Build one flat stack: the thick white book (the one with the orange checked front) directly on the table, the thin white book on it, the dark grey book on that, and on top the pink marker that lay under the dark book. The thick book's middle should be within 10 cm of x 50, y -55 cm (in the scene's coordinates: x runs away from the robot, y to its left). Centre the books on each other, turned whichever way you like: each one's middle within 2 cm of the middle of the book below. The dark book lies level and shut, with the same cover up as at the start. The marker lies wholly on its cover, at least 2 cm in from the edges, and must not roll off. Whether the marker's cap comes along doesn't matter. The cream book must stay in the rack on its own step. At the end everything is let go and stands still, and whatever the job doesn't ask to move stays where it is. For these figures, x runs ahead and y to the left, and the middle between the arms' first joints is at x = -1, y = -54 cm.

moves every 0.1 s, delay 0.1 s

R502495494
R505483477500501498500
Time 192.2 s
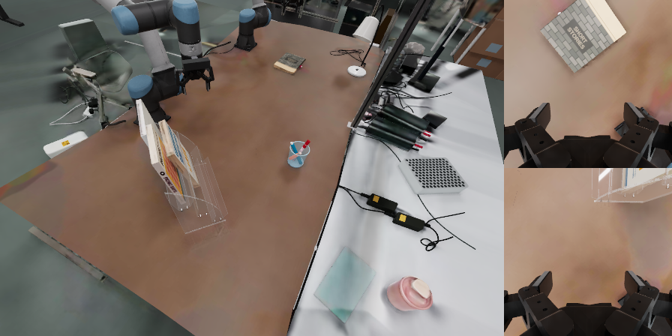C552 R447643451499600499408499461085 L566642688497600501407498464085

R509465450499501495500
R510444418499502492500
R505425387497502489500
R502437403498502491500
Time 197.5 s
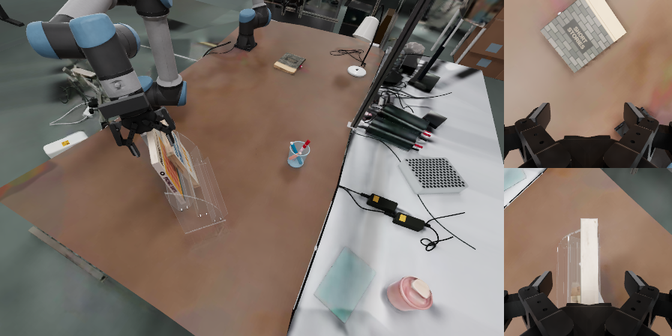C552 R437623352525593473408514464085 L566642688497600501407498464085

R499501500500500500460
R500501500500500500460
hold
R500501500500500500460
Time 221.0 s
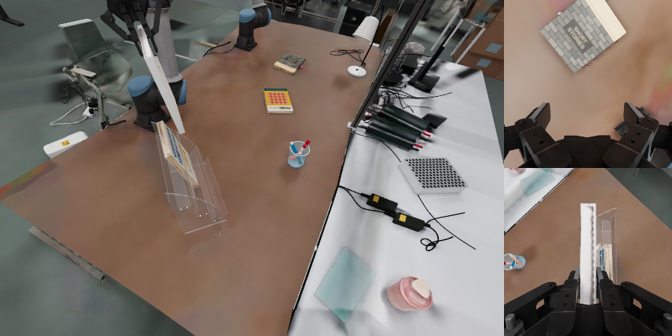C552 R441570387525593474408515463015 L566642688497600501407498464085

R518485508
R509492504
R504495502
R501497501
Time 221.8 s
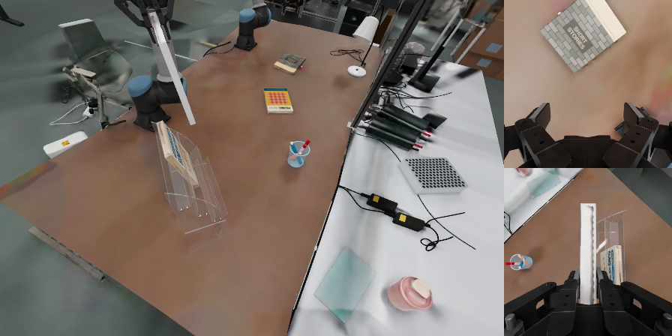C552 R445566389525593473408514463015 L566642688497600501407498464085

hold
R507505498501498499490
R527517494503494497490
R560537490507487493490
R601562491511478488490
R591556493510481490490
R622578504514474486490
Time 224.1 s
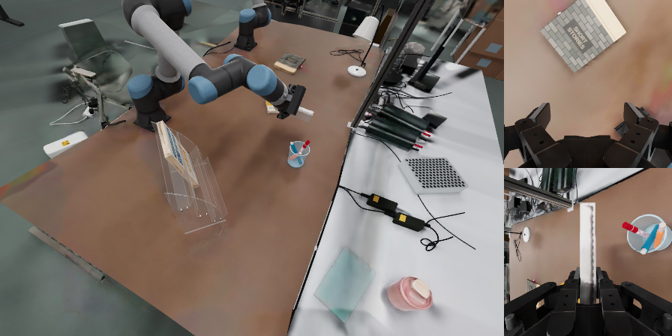C552 R549647442551565556474574438015 L566642688497600501407498464085

R536576621519482493490
R525558595515486495490
R523581639521481494490
R514564611517485495490
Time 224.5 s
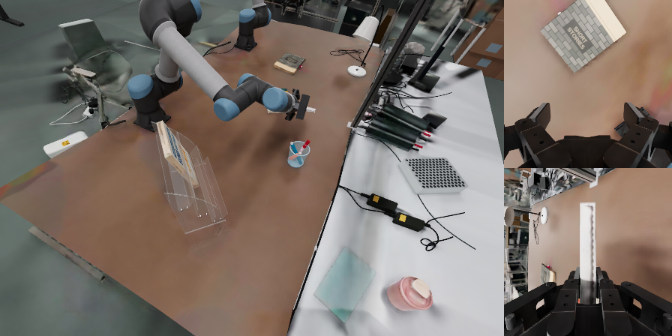C552 R557662466546554570486583445015 L566642688497600501407498464085

R505577640521482495490
R500558608517486496490
R490565626519485496490
R489548595515489498490
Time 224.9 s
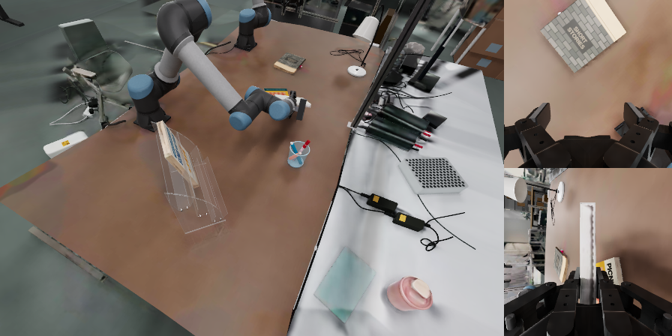C552 R559679495537541583496590457015 L566642688497600501407498464085

R481551603516488498490
R477548597516489499490
R477540583513490499490
R482529560510493499490
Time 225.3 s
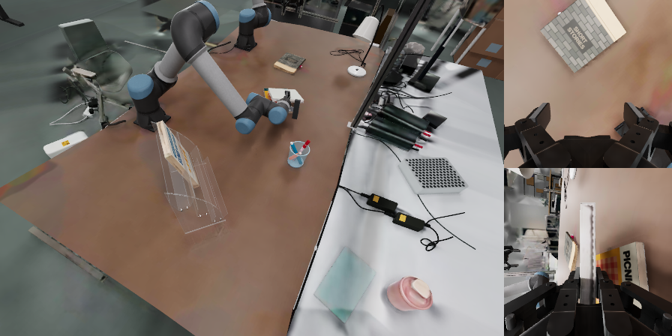C552 R555690519529529591501595469015 L566642688497600501407498464085

R487518537506496500490
R492510520504498500490
R496505510
R497503506
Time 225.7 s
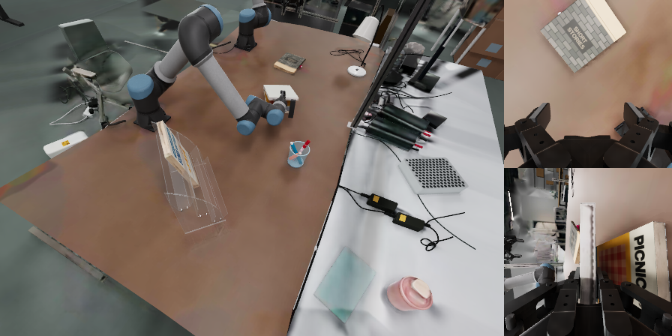C552 R552694527526525593502596473015 L566642688497600501407498464085

R498502504
R499501502
R499501501
hold
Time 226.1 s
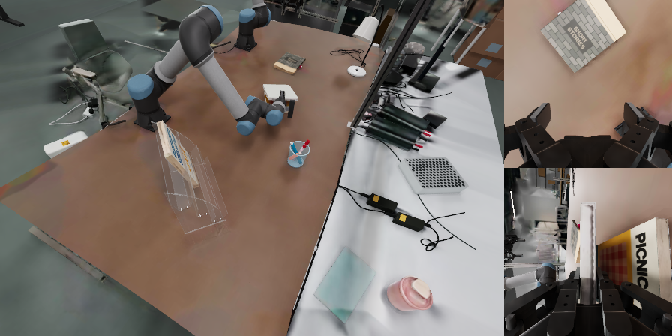C552 R551695528526524593502597474015 L566642688497600501407498464085

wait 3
R500502499
R500505499
R500507499
R500509499
R501508500496500500514
R501506500494500500513
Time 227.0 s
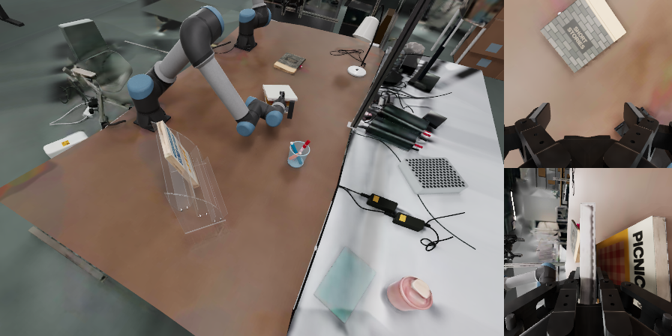C552 R551696528526524594502597475015 L566642688497600501407498464085

R501506501488500499528
R501506502484500499528
R501508504479500498537
R502509506475500497531
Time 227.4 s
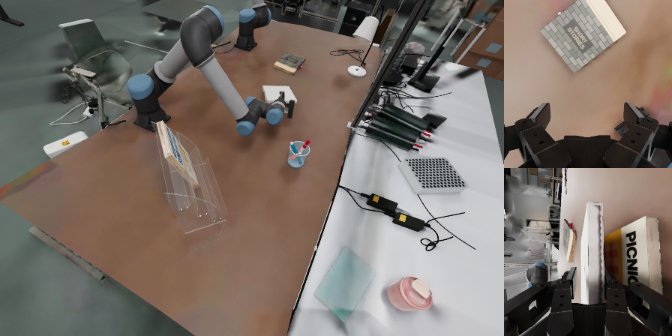C552 R551699529526533591502594465041 L566642688497600501407498464085

R502510504473500497518
R502511502472500497516
R502508496478500497500
R502504490485500498500
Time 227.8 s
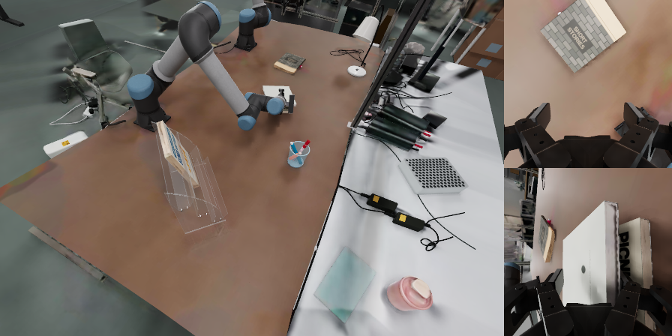C552 R551702530526551582504584446059 L566642688497600501407498464085

R503501485491500498500
R503498481495500499500
R503497479
R503496478
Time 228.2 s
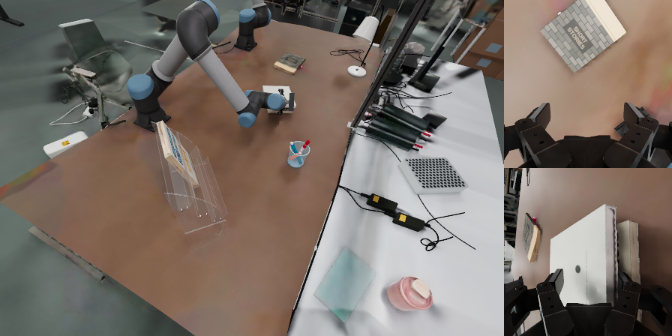C552 R551703527526556578505580441059 L566642688497600501407498464085

R504496477
R504495477
R504484474
R505473472
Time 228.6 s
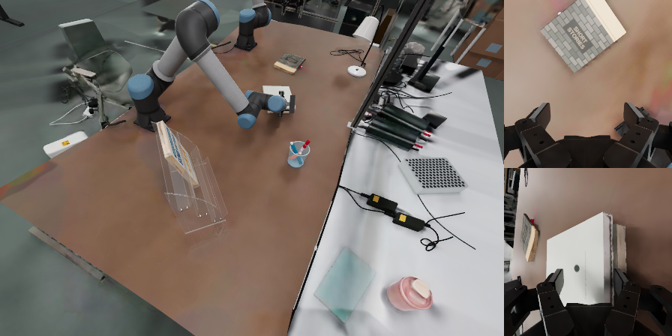C552 R552703522526557578505580440059 L566642688497600501407498464085

R505455464
R506440456
R506429449
R505441458
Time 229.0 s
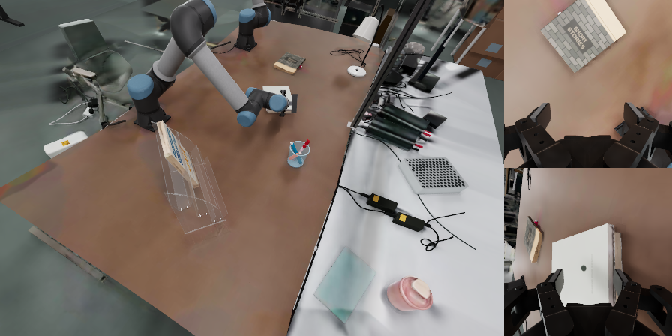C552 R553694514526557578505580440059 L566642688497600501407498464085

R505438456
R504436454
R505429449
R504442458
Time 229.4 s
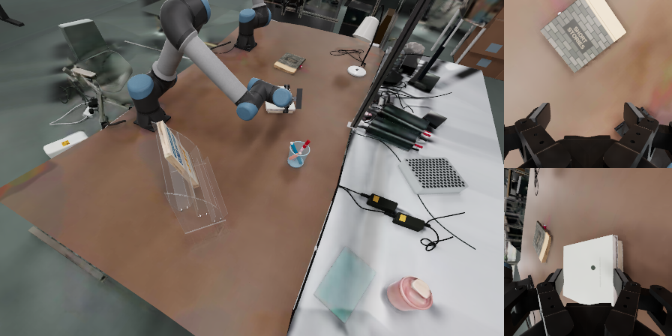C552 R554679504526557578505580440059 L566642688497600501407498464085

R504439456
R504436454
R503448463
R502461472
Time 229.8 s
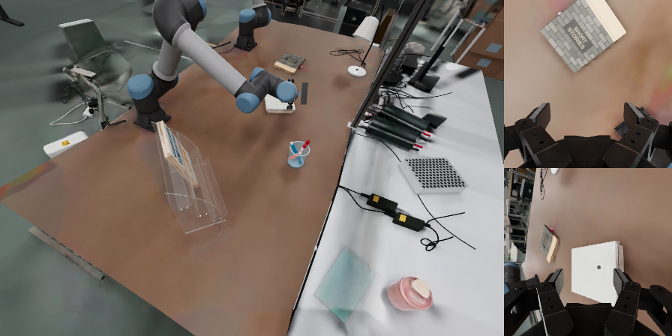C552 R555666494526557578505580440059 L566642688497600501407498464085

R501475483
R500485490
R500492495
R500497499
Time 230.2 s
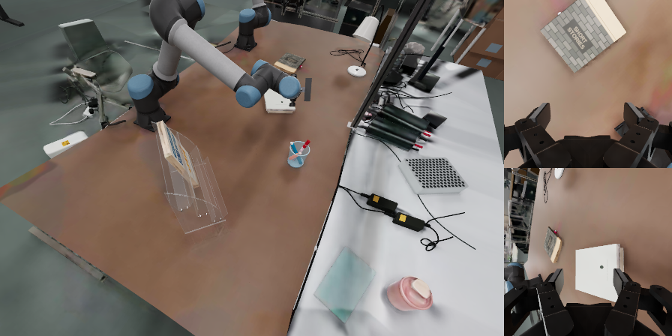C552 R555659489527557578505580440059 L566642688497600501407498464085

hold
R500503503
R500504503
R500505503
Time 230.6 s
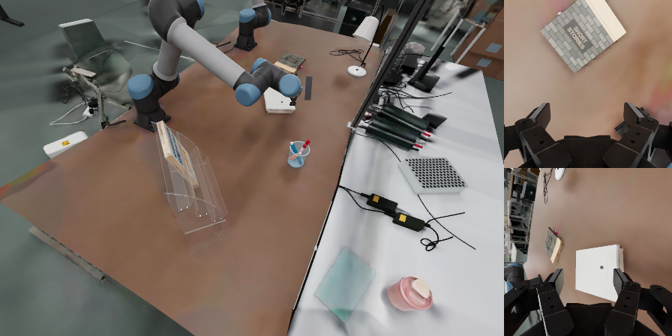C552 R556658488527557577505579439059 L566642688497600501407498464085

R500504503
R499503502
R500503502
R500502501
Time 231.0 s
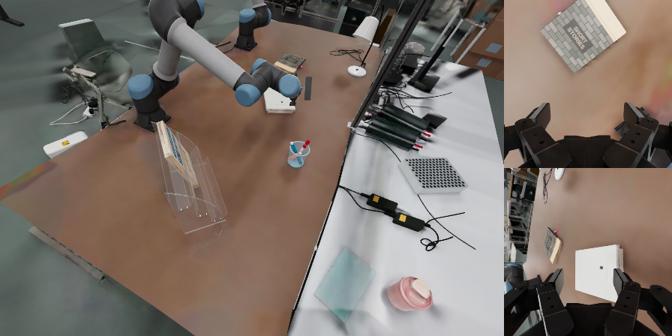C552 R555659489527557577505579439059 L566642688497600501407498464085

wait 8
L500503499500500502500
L501511495499498506500
L502523490498496512500
L505537484495493520500
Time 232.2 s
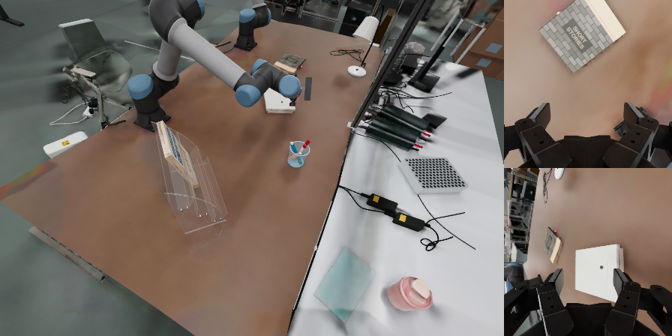C552 R555659489527557578505580440059 L566644688494600501407495464085

L509552480492490527500
L513564477488487533500
L519574476483483538500
L526581478478479540500
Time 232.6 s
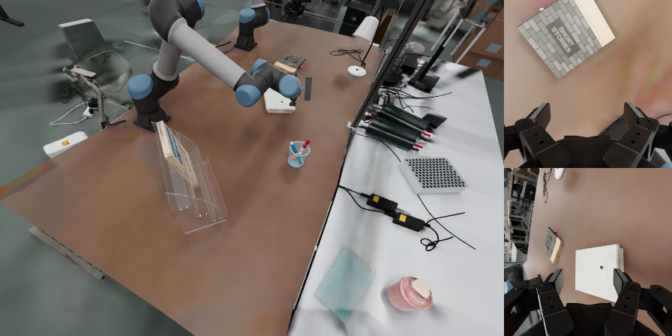C552 R555659489527557578505580440059 L568656683472596493414472457085

L533584482474475541500
L540584488470471539500
L545582496468468536500
L548577504467466531500
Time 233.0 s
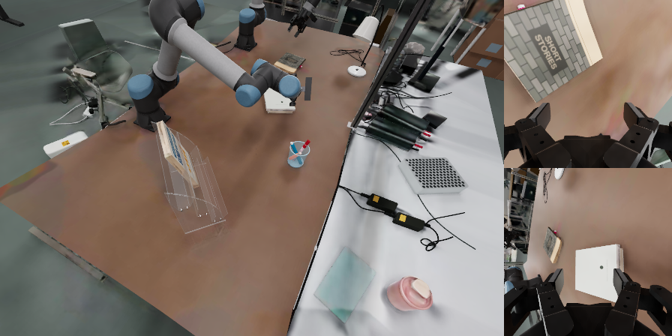C552 R555659489527557578505580440059 L576676678447577465439437452085

L547570511468466526500
L544562516471468521500
L538551518476472516500
L528538516482478511500
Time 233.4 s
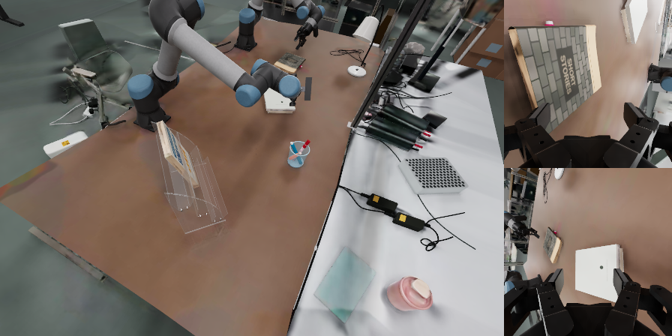C552 R555659489527557578505580440059 L587692680447552434468415459085

L518525512489486507500
L510515508494491504500
L505508505497496502500
L502504503498498501500
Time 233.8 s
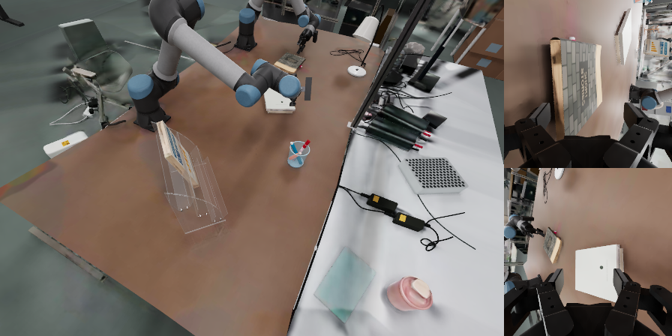C552 R555659489527557578505580440059 L591697683453543423477410463085

L501503502
hold
hold
hold
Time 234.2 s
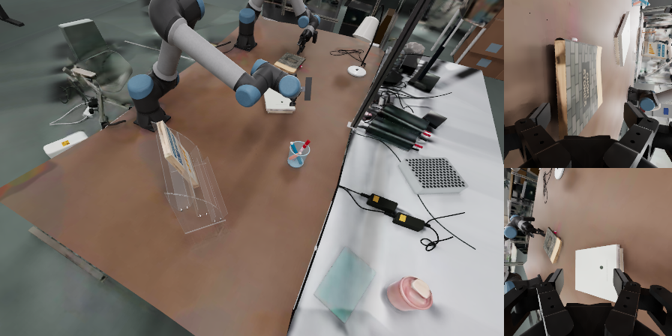C552 R555659489527557578505580440059 L591698684453542423478409464085

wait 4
L498502496
L496506492
L494509489
L491511486
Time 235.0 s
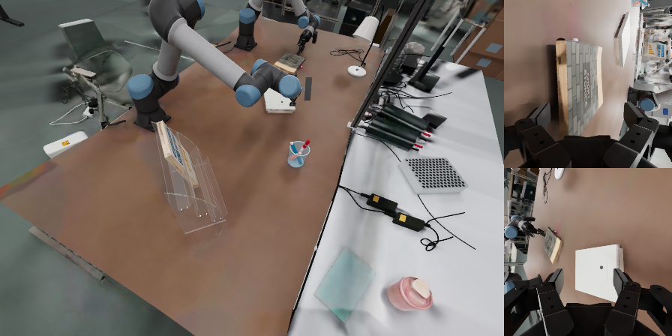C552 R555659489527557578505580440059 L591699683453542422478409464085

L490512484
L489512483501500501500
L488510482
L488509482
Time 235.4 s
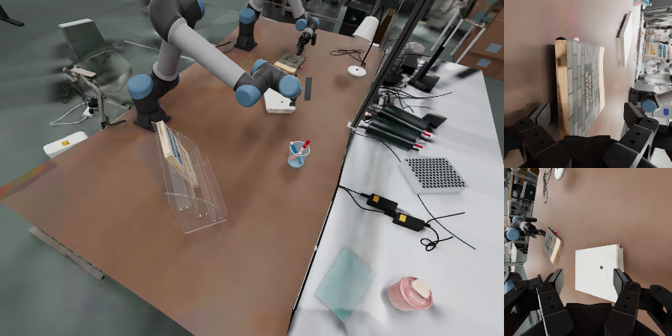C552 R555659489527557578505580440059 L589702679453542422478409464085

L487507481
L487506481
L487505481
L487505481
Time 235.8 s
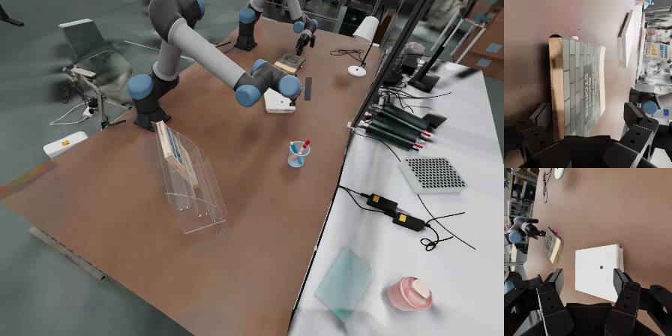C552 R555659489527557578505580440059 L587703675453542423478409463085

L490504486
L492503490
L495502494500500500460
L496501496500500500460
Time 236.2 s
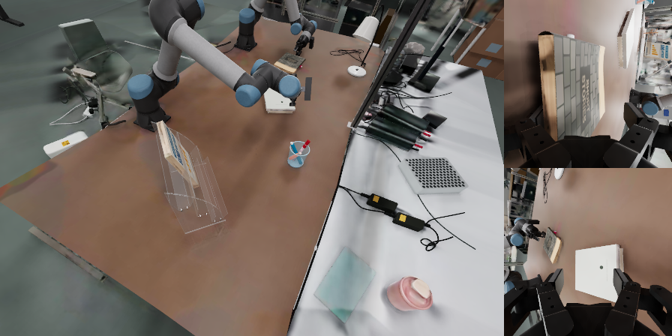C552 R555659489527557578505580440059 L585704672453542423478409463085

L497501498500500500460
L498500498
L498500499500500500460
L499500499500500500460
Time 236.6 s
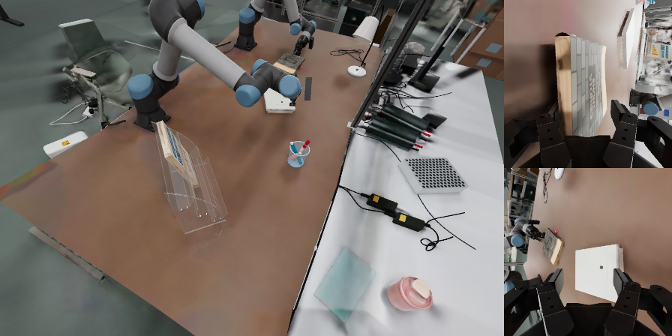C552 R555659489527557578505580440059 L584704671453543423478409463045

L499500500500500500460
L500500500500500500460
L500500500500500500467
L501500500500500500479
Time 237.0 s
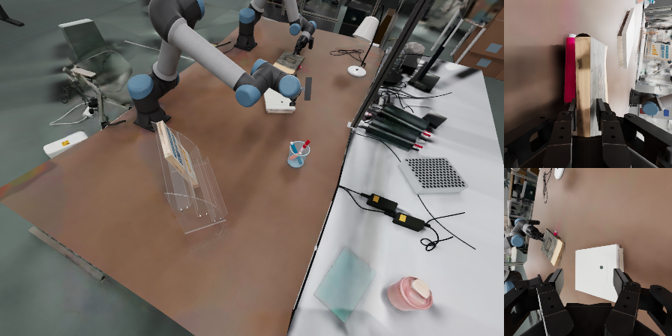C552 R555659489527557578505580440059 L584704671453542422479409463021

L501500500500500500479
L501500501500500500479
hold
hold
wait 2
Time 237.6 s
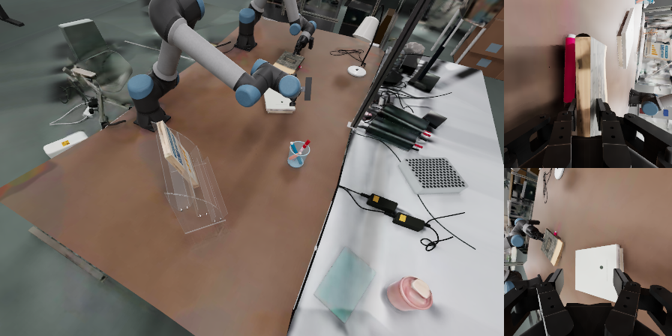C552 R555659489527557578505580440059 L584704671453542422479409464021

L500494501
L500487501
L500470500
L501455500
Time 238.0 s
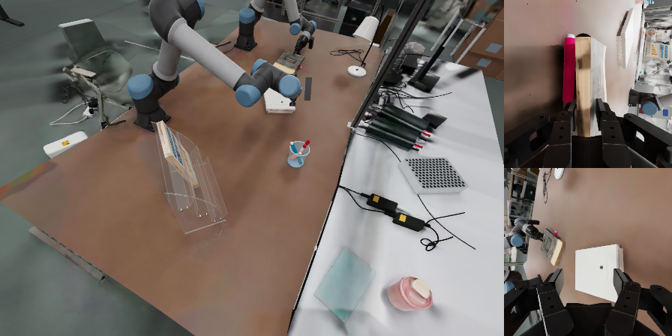C552 R555659489527557578505580440059 L584702671453542422479409464020

L499441490499502500490
L497431480499505501481
L494433466498508502483
L491438454497510502484
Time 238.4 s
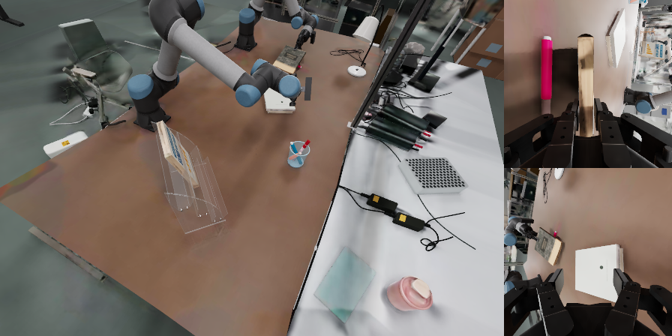C552 R555659489527557578505580440059 L584689669451542424479409464016

L492454461497508502484
L494469470497506501484
L496481482498504500490
L498488490
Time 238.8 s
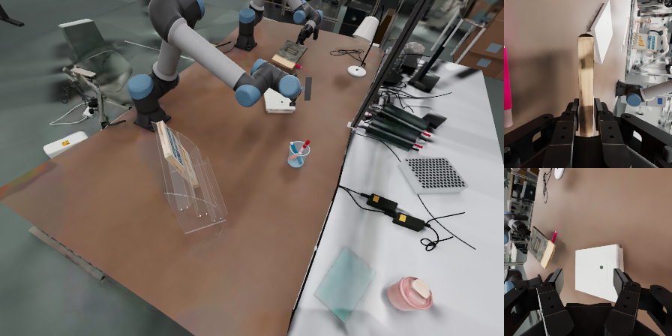C552 R555659489527557578505580440059 L582680661445540426478408467016

L499492494
L500494496
L500495497
L500497498
